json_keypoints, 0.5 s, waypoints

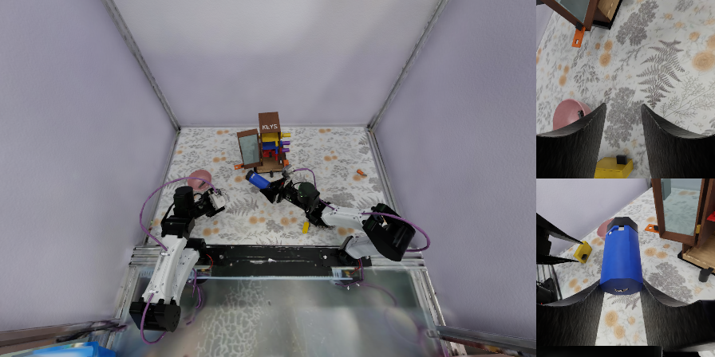R 245 27 181, 56 83 -5, 77 -54 -34, 46. L 209 224 141, 64 -59 -49, -77 -47 -43, 45. Camera -173 -1 957, 51 2 -86, 1 -100 -2
{"right": {"points": [177.1, -72.5, 187.5, 219.1, 44.5, 192.5, 269.9, 8.6, 170.3]}, "left": {"points": [131.5, 295.1, 199.6, 183.8, 208.8, 127.0, 233.4, 239.5, 155.0]}}

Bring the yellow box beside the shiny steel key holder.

{"right": {"points": [164.8, -43.1, 197.5, 265.1, 23.5, 199.2, 274.7, 6.2, 195.9]}, "left": {"points": [120.0, 305.3, 202.8, 191.1, 242.4, 122.6, 225.5, 295.3, 137.8]}}
